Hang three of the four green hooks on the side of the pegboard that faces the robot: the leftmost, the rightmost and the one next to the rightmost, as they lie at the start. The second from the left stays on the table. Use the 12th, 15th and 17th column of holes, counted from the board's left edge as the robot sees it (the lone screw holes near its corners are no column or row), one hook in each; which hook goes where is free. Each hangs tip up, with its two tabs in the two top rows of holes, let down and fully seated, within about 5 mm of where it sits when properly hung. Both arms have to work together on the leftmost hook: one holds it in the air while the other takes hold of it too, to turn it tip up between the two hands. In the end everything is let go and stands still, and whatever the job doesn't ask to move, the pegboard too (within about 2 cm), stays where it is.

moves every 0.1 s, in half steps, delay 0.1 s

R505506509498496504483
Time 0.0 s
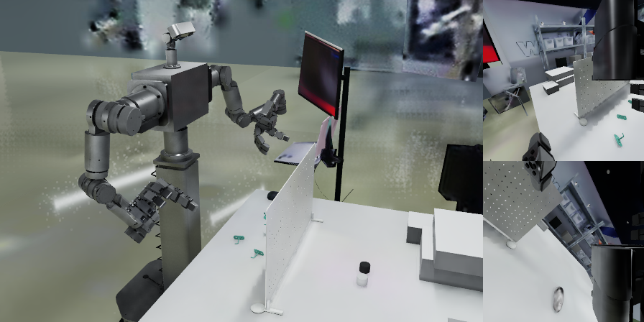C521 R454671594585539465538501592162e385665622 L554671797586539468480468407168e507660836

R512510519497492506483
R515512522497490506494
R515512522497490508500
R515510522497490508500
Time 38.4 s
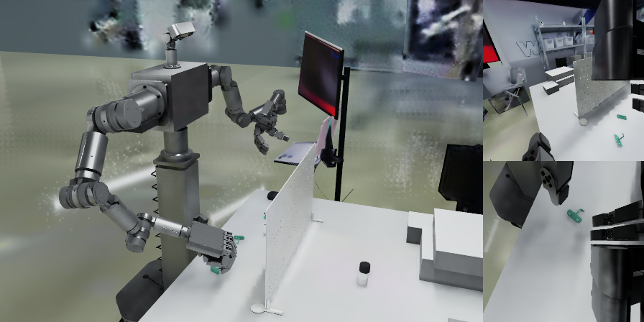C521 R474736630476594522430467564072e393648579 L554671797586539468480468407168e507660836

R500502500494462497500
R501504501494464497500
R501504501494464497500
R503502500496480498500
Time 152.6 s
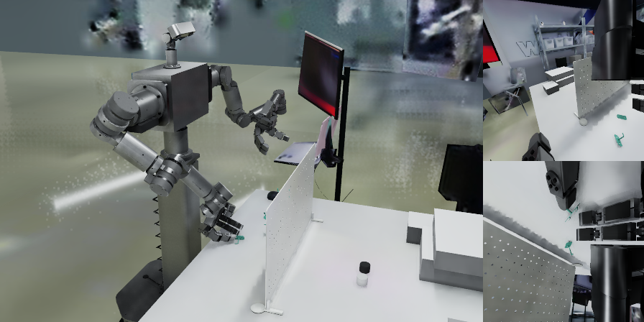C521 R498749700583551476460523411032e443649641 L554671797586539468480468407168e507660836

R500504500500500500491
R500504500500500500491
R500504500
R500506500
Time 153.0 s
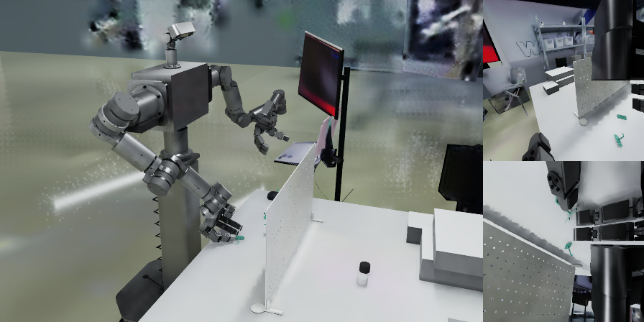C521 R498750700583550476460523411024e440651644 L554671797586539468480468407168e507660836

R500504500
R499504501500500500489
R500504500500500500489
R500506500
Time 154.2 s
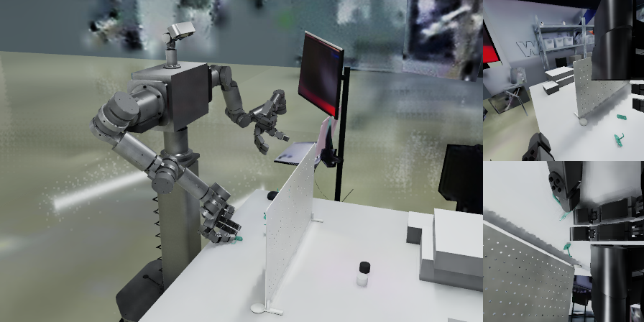C521 R498751701583551476460524412013e440652645 L554671797586539468480468407168e507660836

R500492500
R500484500
R501478501
R503472509
R501488501
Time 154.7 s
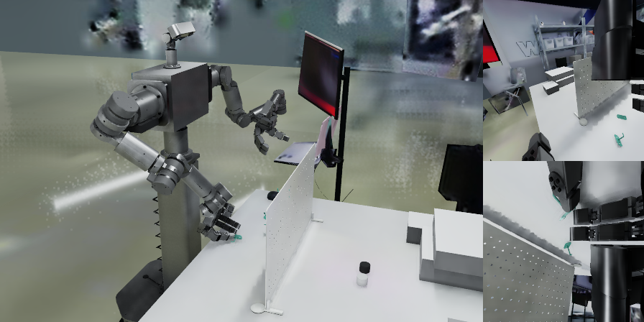C521 R497748701583551476460523411014e446648640 L554671797586539468480468407168e507660836

hold
hold
hold
hold
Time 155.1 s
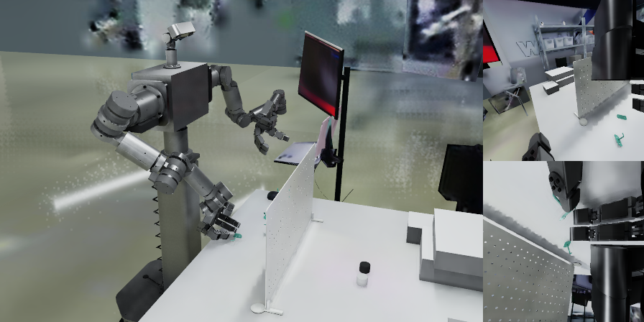C521 R497748701583551476460523411014e447647637 L554671797586539468480468407168e507660836

R497496491510512502500
R496494484523524504500
R494496479525528506500
R491496476524528505500
R491496473524526505500
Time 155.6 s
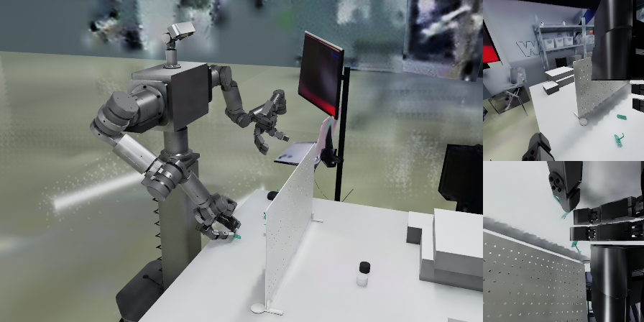C521 R497746697577557470444536425013e444651630 L554671797586539468480468407168e507660836

R491498473525526506500
R492498471524526505500
R490500471524526505500
R492500480514518503500
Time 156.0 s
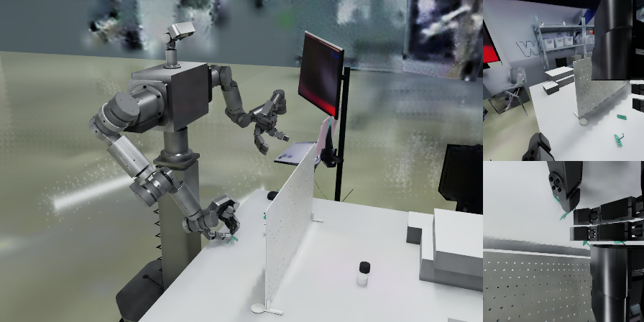C521 R495745692568566469430546445013e437656625 L554671797586539468480468407168e507660836

R492500480513516502500
R492498477520520503500
R492502480515516505500
R492500480514516503500
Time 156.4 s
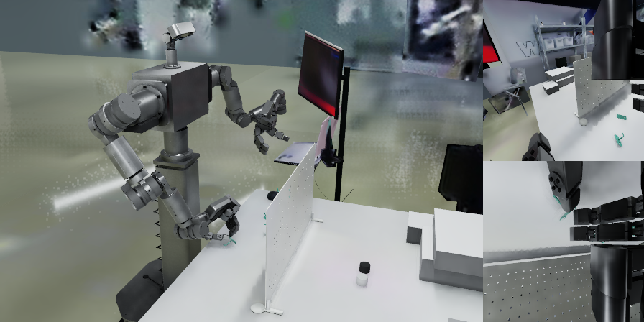C521 R493745688563571468424550459013e430660625 L554671797586539468480468407168e507660836

R491498476518520502500
R491502478514516503500
R492500480514516503500
R492498474518520502500
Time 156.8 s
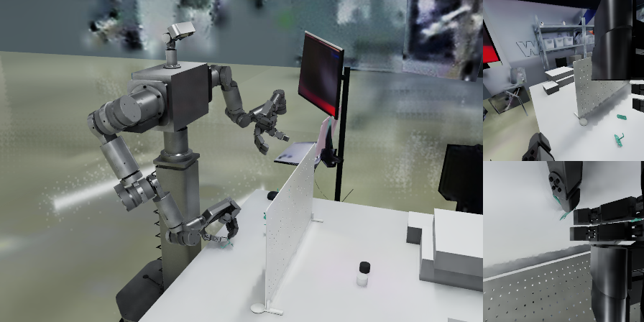C521 R492744683558576469418552476013e424663627 L554671797586539468480468407168e507660836

R489500477516518502500
R491500481514516503500
R491500476517518503500
R491500476516516502500
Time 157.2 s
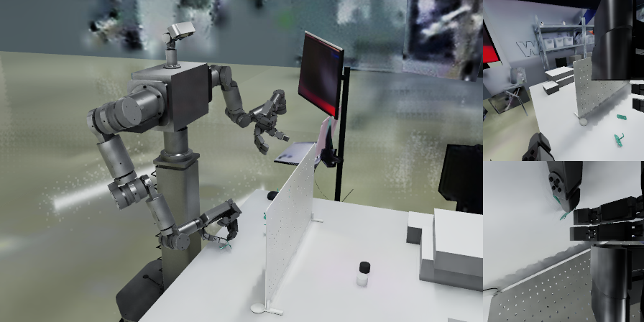C521 R491744678552580470415552493013e418665631 L554671797586539468480468407168e507660836

R488504478516516502500
R488502476518518502500
R487504477517516501500
R488504476516516502500
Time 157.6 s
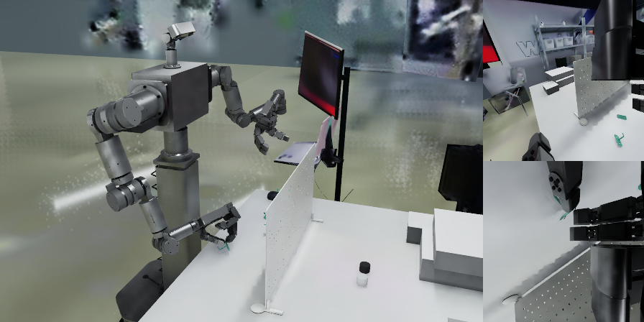C521 R489743672545585475414550514013e413667631 L554671797586539468480468407168e507660836

R489504477516516502500
R491504476517516501500
R489502477517516501500
R491502476514516500500
